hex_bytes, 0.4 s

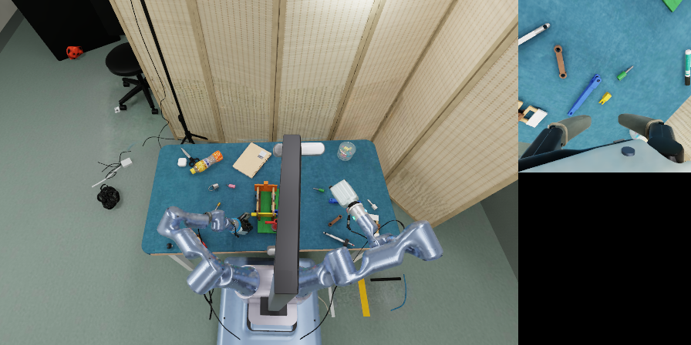R 343 1132 523, 4 94 33, -55 -25 79, 29, tips -6 71 133, -4 123 141, -12 86 85, -30 86 81, -49 91 78. L -64 1347 517, 62 13 78, -5 99 -13, 0, tips -8 86 128, -6 111 137, 5 86 85, 23 87 81, 41 93 78. Camera 1403, -1 87 49, 100 1 0

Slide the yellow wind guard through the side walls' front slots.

800800800800800800AAB80080080080080080080080080080080080080080080086A7ED7D47F986A7ED99980279483380083581B800800800800800800800800800
